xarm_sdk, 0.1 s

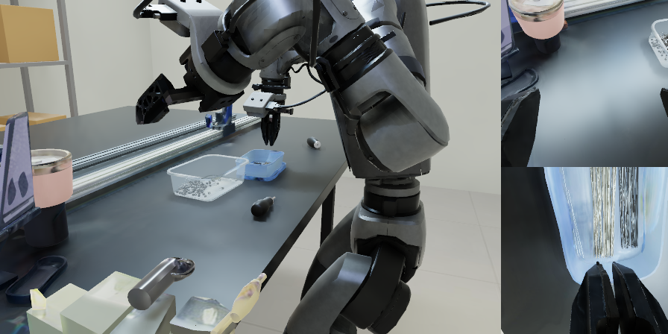R 216 -166 64, 4 2 -100, 100 -9 3, 5. L 163 282 196, 77 -30 -56, -34 -94 3, 80. Camera -97 679 269, 37 -88 -28, -92 -39 0
right.set_servo_cartesian([215.9, -166.0, 64.2, 178.0, -1.5, 85.1])
right.set_gripper_position(57)
left.set_servo_cartesian([162.7, 282.0, 195.8, 176.4, -56.0, -17.0])
left.set_gripper_position(850)

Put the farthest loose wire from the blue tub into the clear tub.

right.set_servo_cartesian([222.7, -162.4, 55.6, 177.3, 0.0, 86.6])
right.set_gripper_position(51)
